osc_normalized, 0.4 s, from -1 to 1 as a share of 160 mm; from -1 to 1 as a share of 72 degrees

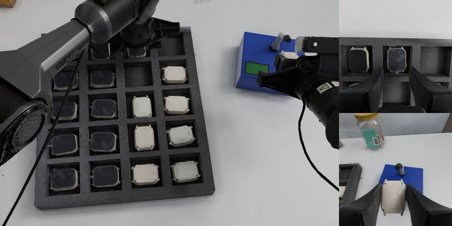R 351 -244 155, 82 9 -56, 4 -99 -10, 37. L 439 32 71, 27 2 -96, 10 -99 1, 42. Camera -10 0 724, 41 -5 -91, -1 -100 5

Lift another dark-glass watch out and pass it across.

[0.152, 0.035, 0.010, -0.239, -0.150, 0.130, 0.47, -0.010, -0.006, -0.045, -0.007, 0.005, 0.001, 0.18]
